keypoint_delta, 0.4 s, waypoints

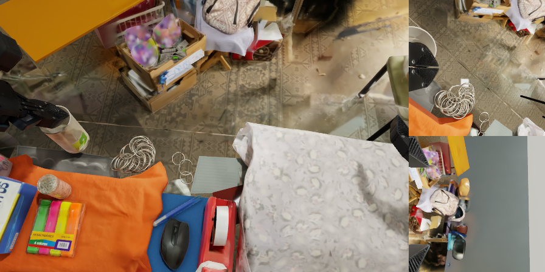R 404 500 277, -18 26 95, 98 -1 18, 103. L -313 577 299, 40 88 27, 56 0 -83, 1. Camera 750, 0 91 40, 100 0 0

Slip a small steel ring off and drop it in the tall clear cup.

L484509504488504502493504494
